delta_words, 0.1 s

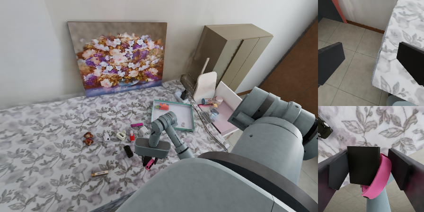R 65 771 316, 0 100 -1, 100 -1 -10, 58. L -609 753 -37, -50 73 47, 68 0 73, 88. Base. Head -48 52. Camera 862, 11 74 67, 99 -15 0

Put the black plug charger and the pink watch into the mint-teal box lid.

R right 7 up 5 away 52 ccw 1 close 5 L right 0 tipaway 0 close 1 B500500500
